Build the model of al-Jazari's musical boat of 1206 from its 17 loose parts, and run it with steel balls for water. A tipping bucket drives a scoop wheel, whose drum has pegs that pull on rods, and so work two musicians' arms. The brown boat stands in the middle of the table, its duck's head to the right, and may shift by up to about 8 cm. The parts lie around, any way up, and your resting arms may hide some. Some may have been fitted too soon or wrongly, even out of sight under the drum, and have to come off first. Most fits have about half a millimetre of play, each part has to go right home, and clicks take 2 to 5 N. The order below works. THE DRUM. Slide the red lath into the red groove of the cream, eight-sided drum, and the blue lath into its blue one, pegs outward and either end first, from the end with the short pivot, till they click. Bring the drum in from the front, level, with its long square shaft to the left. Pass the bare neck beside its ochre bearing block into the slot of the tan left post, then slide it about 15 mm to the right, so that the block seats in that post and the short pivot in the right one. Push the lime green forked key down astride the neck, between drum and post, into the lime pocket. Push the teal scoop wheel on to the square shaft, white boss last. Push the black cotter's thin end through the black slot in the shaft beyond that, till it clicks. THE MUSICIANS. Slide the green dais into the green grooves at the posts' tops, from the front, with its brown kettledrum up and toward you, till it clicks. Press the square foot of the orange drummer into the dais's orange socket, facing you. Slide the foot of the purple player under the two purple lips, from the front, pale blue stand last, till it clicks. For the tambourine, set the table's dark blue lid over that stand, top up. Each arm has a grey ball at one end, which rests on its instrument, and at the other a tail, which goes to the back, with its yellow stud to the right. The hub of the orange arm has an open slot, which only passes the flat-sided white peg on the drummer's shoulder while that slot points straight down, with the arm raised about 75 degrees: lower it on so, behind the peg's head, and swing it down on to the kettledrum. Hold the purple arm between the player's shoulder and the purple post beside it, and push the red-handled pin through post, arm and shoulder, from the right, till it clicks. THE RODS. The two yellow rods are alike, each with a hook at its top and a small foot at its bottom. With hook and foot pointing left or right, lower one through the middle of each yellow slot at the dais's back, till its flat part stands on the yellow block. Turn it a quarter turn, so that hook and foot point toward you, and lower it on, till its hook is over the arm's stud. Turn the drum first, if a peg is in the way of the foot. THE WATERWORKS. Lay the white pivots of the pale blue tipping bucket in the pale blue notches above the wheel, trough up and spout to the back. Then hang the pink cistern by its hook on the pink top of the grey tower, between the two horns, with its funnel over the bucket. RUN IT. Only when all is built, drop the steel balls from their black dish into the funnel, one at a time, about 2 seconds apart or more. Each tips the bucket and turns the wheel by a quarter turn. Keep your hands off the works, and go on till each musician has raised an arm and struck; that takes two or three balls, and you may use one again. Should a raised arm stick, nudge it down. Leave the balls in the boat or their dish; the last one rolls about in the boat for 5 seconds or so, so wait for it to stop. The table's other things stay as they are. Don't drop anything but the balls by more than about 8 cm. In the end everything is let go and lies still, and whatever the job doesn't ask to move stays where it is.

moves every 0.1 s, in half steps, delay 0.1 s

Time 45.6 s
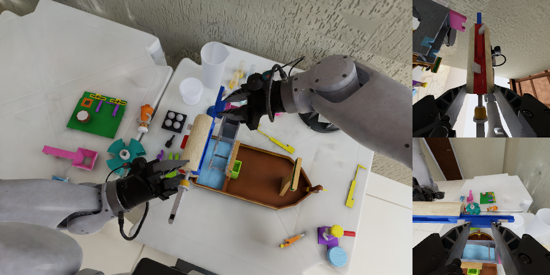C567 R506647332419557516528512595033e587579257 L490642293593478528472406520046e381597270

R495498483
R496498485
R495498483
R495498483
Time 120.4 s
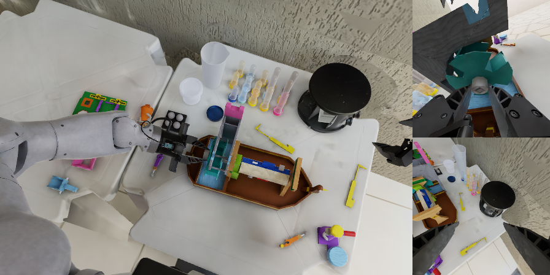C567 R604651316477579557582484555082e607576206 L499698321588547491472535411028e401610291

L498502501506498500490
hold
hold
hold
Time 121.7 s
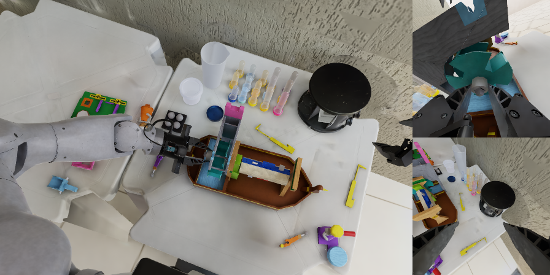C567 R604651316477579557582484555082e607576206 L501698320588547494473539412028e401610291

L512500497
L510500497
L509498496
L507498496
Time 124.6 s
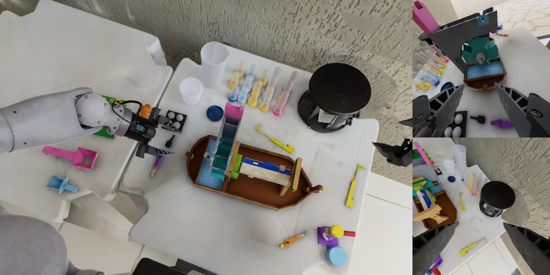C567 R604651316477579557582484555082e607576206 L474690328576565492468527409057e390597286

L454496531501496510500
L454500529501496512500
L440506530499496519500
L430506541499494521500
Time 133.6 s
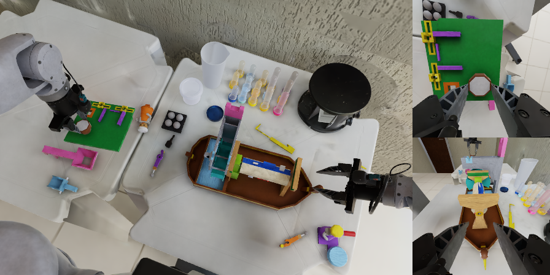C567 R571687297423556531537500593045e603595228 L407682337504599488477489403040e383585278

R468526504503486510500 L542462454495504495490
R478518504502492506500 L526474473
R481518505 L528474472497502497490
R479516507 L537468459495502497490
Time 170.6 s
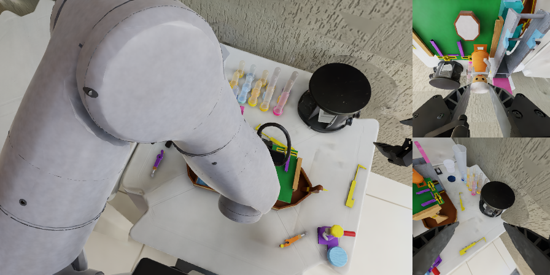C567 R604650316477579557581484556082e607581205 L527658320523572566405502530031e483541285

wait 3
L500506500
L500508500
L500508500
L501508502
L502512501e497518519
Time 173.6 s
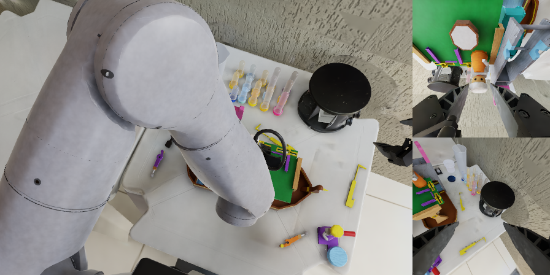C567 R604650316477579557581484556082e607581205 L526663319523572565405503530040e482546291

L492462469
R484518479497492497500 L494470479495494495500
R469536461494482491500 L497480490487486489500e458492523
R461546452493480489500 L497484497484484488500e454498529
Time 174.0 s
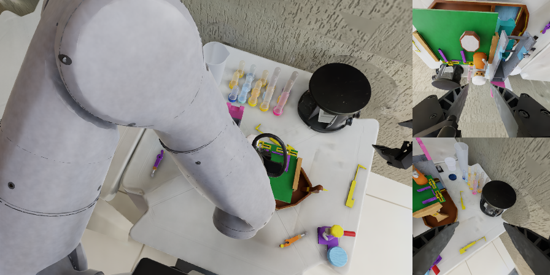C567 R603652314477580555578482559082e607581204 L524657314523573564404506527040e478541290

R463542452493480489460 L493488498485484489540
R462540448492480492460 L494488500485482489540
R460540448492480492468 L496488501484482488528
R459540447494478491487 L495486505484482488509
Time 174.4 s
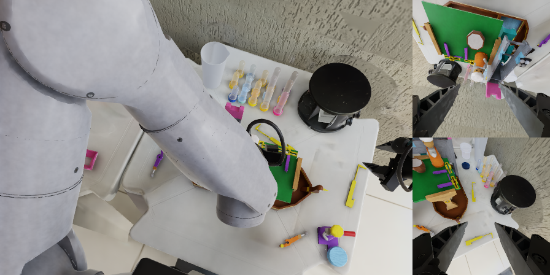C567 R595661304476585547567480571045e607582200 L523654314521578559402516514077e468541295

R459538445494478493500 L492486510484482488500
R461538444492480494500 L493486512484482488500
R461538444492480494500 L491486515484482488500
R459538445492478494500 L492484519486482485500e452494506
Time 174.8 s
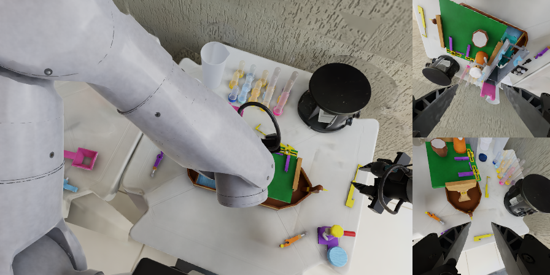C567 R588669293475588539554479581037e606583196 L521652316520583552403524499082e458541299

R459538445492478494500 L490484519486482485500e453494504
R459538447493480496500 L486484526489482488500
R459540447493478496500 L485484529487480489500
R459540447493478496500 L485486529486480487500
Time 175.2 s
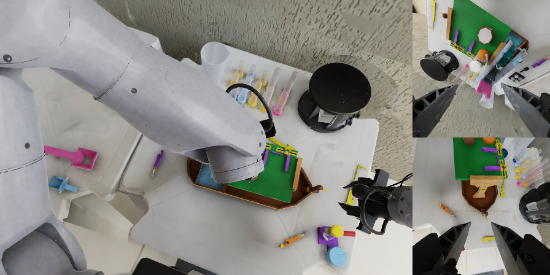C567 R581676283474591531540481590037e606583194 L518649319522586546407532484082e449541300

R457540447493478496500 L483486531488480487500
R460542448493476496500 L481488530486480487500
R460542450493476496500 L481490530486480487500
R459546455493476496500 L478490533488478487500
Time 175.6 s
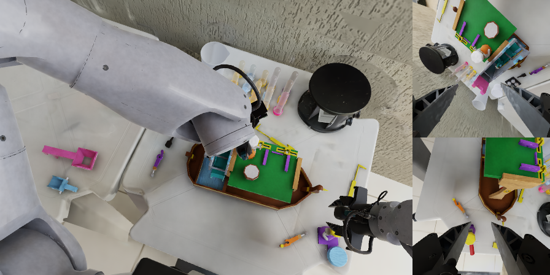C567 R574683274473594523526484595037e606584193 L515647324524588541412537470082e439543301

R455550456491474498500 L475494531486478487500
R461546461491476498500 L476496529487480489500
R464548466493474498500 L473496532489478488500
R465556468494472500500 L469498533486478485500
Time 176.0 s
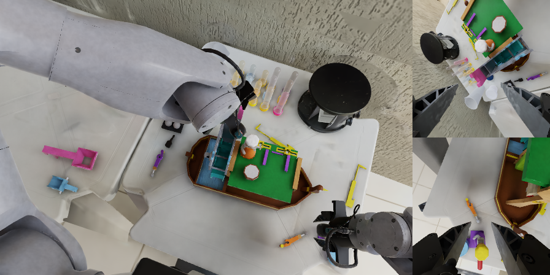C567 R567694264473595513507489599037e607586199 L510646331526589536423542452082e428546301

R470550473492476500500 L474500527488482487500
R474554480491476498500 L471502530489480488500
R472564489491472498500e496536563 L467504531486476487500
R476556488492476500500e493536551 L470504528489480488500
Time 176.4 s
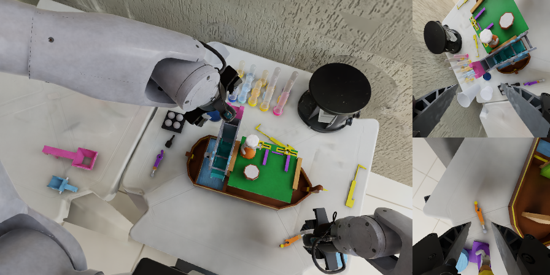C567 R562705260473596504490493599037e607589208 L505646336530590532435544438082e419550301

R481528490496488501500 L466508529488478485500
R493508496 L455510534485472481500
L447514541483470482500
L447514541482470480500
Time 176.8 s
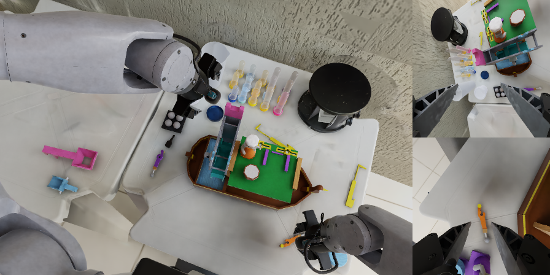C567 R559710259473596499482496598037e606592213 L497647343535589529451543424082e409556298

L444514539482468480500
L442514540484468479500
L445512541484470479500
L443512544482470480500
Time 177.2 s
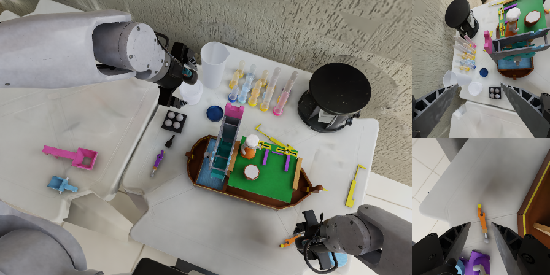C567 R559710259473596499482496598037e606592214 L486650351542587526476539411082e400563294

L444508546483470482500
L446504545485470481500
L468502529491482488500
L474500525491486490500
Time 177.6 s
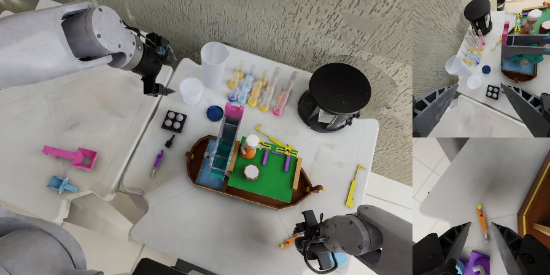C567 R559710259473596499482496598037e606593214 L477651358548584526497531405082e394568291

L474496527491484488500
L469496531491482490500
L482496519494488493500
L488496516496490493500
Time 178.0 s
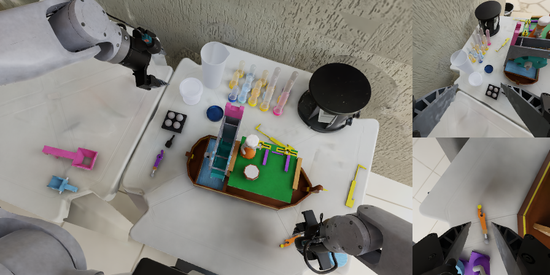C567 R559710259473596499482496598037e606593214 L471651363551582526510524403082e393569290

L488496516494490493500
L486498516494492493500
L491496513497494495500e496512499
L492498510497494497500
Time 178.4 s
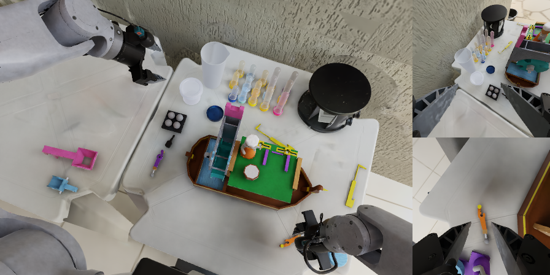C567 R559710259473596499482496598037e606593214 L468651366553580526517520404082e393570290

L492498508497494497500
L492498508497494497500
L492496508497494495500
L494498508497496497500
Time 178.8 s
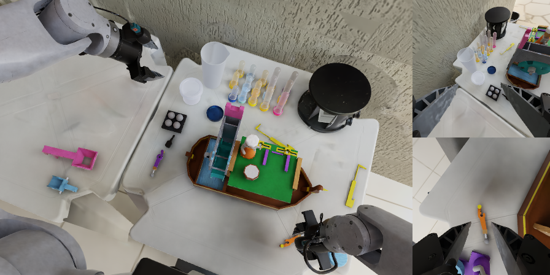C567 R559710259473596499482496598037e606593214 L466650368554580527522517404082e392572290

L497498505
hold
L504496501
L504496501
L502496499
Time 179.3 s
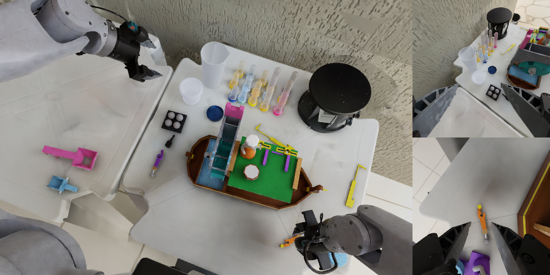C567 R559710259473596499482496598037e606593214 L466650369555579527523516404082e392572290

hold
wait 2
R496516501
R492530500502500499500
R493534498
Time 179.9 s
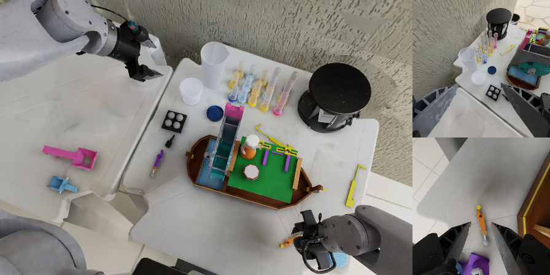C567 R558712259473596500482495598037e606593215 L466650369555579527523516404082e392572290

R497520495
R498516499
R498518501
R498518501
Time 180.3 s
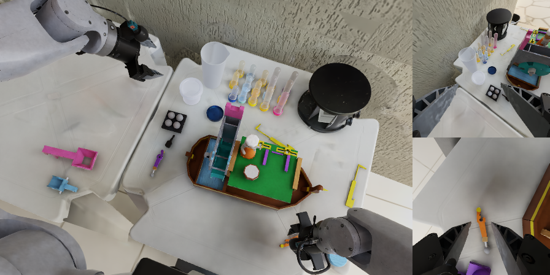C567 R557716259473596500481495598037e605596217 L466650369555579527523516404082e392572290

R499510498
R500508500
R500510500
R500510500
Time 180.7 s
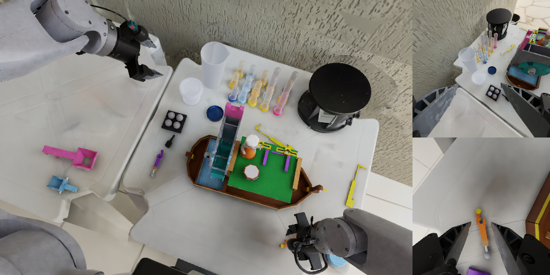C567 R556718259473596500481495598037e604597219 L466650369555579527523516404082e392572290

R498510501
R498512501
R500508500
R502502499500500500463
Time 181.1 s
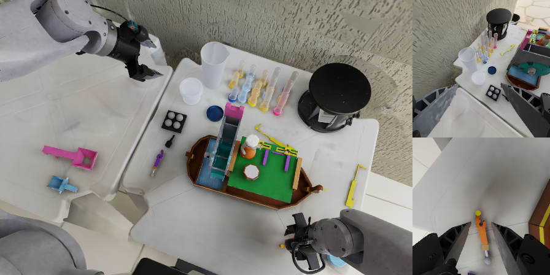C567 R556720259473596500481495598037e604598220 L466650369555579527523516404082e392572290

R502500501500500500464
R502500501500500500478
R502500501500500500484
R504500501500500500484
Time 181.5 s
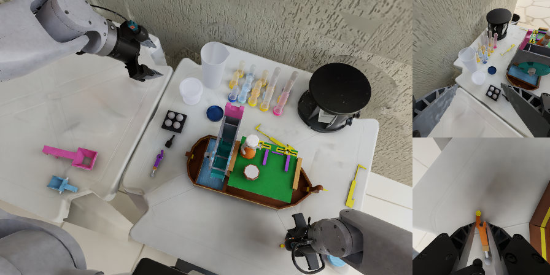C567 R556720258473596500481495598018e604598220 L466650369555579527523516404082e392572290

R502500501500502500484
hold
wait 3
R502482499 L518496481504512507500
R502462499 L536490464510524516500
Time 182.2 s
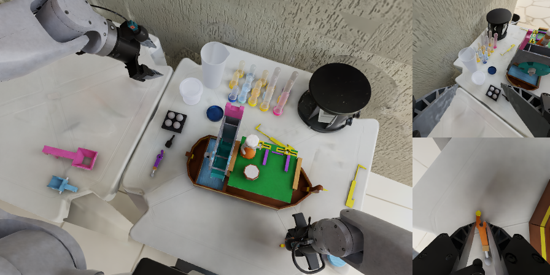C567 R556720258473596500482495598018e604598219 L466650368554580526522517404082e392572290

R499456502506494500490 L551484451511530520460
R499460504512488499490 L553480449509532520460
R498470499516480500490 L553478449509532518460
R497476497521474503490 L551478450509532518479
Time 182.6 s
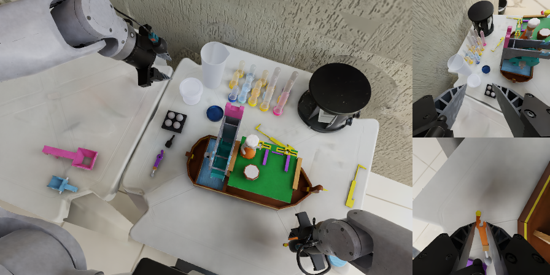C567 R556713259474596504475489596018e606594215 L475647359548585522498526403042e394568291

R497486495513484503490 L533488467505520511491
R498486494513486501490 L533486469504520509500
R495480497518476499490 L539482461506526515500
R496484493515484500490 L537482466505520511500
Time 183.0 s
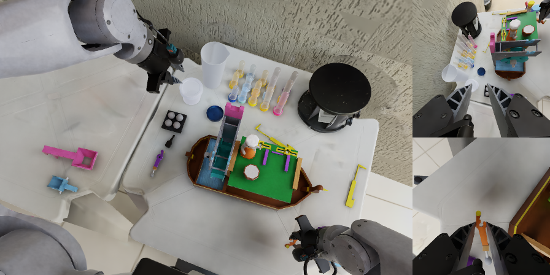C567 R556709259472595512461478589018e606592209 L483643351543588518479529407028e398564293

R496482493515484502490 L537480468507520511500e520486511
R496476491519478501490 L543480460505526513500
R496480493515484500490 L542484462503522510500
R496480493515484500490 L538484465505522511500
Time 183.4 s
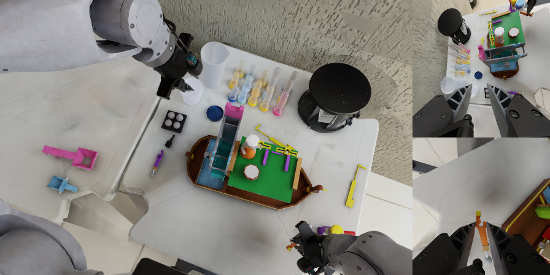C567 R556706258470594519449468580018e607589202 L491639344538591514462530412028e403559295

R497474495518478499490 L543478458505526513500
R496478493513484501490 L538478465504522509500
R498478494515484500490 L539480467504524509500
R498472494520478499490 L545478457503528512500
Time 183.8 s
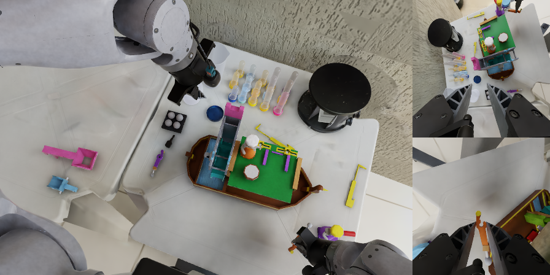C567 R556702257468591525439460568018e606587195 L498635336533594511447529420028e409554298

R498478492514484498490 L538480465503522510500
R498476494514484498490 L538480465503524510500
R497468495520478499490 L545478457503528512500
R498474494515484500490 L539480467502522508500
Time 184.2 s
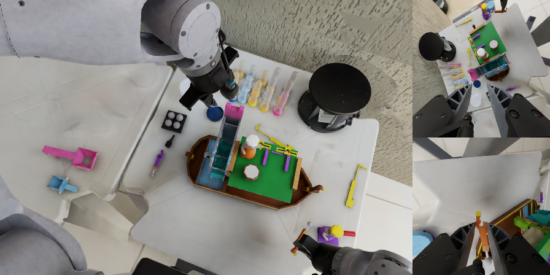C567 R556697256465588531428453552018e604586186 L506631328527596507431525432028e418549299

R503474495516484500490 L539482467502524508500
R502466499522478498490 L545480459501530510500
R503474497514486498490 L539482467502524508500
R504472501516486498490 L538482470502522508500
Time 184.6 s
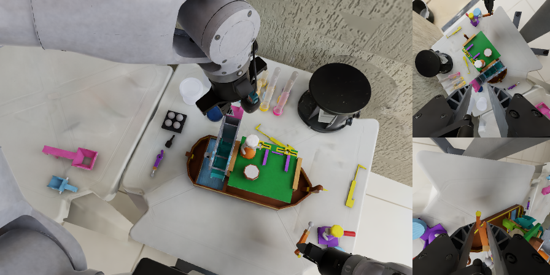C567 R556691255461584537422448535018e601584177 L514627321522597503418520446028e428544300

R503464503524478496490 L543480458501530510500
R504474501516486498490 L535484468500522506500
R507474502516486498490 L535486468500524506500
R507464504524476496490 L543484458498532509500
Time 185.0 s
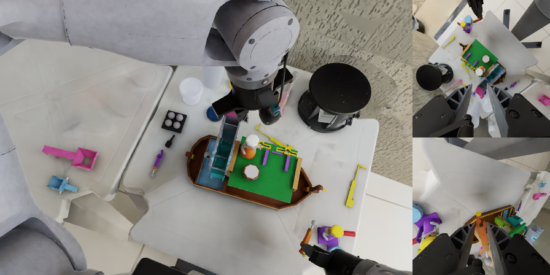C567 R557685256457580543418446518018e597583171 L521624314517599500409516461028e437541300

R511462510525476493490 L551486451497536511500e566496501
R514462513525478493490 L548488453497536511500
R515462519528478495490 L546492455496538509500
R516464523529478492490 L544494455496538507500
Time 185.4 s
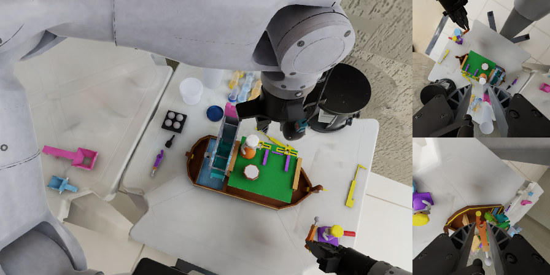C567 R558678258452573548415448495018e594582166 L528621306509599496402509482028e448540300

R513466528529480492490 L539500459494536508500
R510466532529480492490 L535502460492536508500e561496482
R508470537530480490490e510496516 L532506463492536508500e559496481
R503470543532480490490e516498523 L527508470496536507500
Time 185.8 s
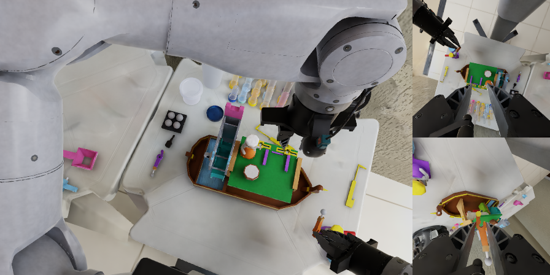C567 R561670264447563557415458468018e594582166 L537620296501599489401502513028e461541298

R490476540529478491490 L523516469491536506500
R486476541529480491490 L521520468489536507500
R476472543532480490490 L514526474489536507500e547506482
R472474542532482490490 L512530474489536505500e544500478
